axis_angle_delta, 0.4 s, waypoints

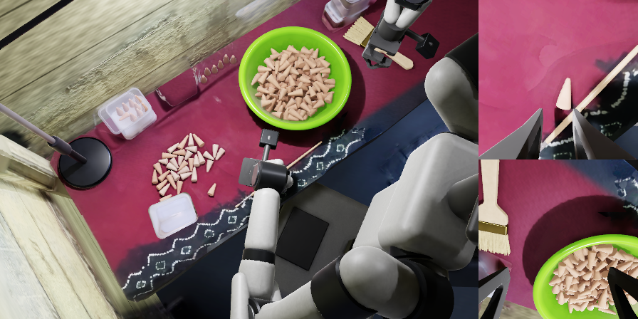R 166 -391 199, -1 -1 -100, 1 100 -1, 89. L 299 -20 48, 7 -25 -97, -97 -24 -1, 27. Camera 241 249 1168, 11 -24 -96, -90 -44 1

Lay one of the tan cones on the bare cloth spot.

right position: 0.0 0.0 0.0; rotation: -0.49 0.64 0.59 0.1
left position: -0.1 -0.6 -3.3; rotation: -0.49 0.86 0.16 0.5
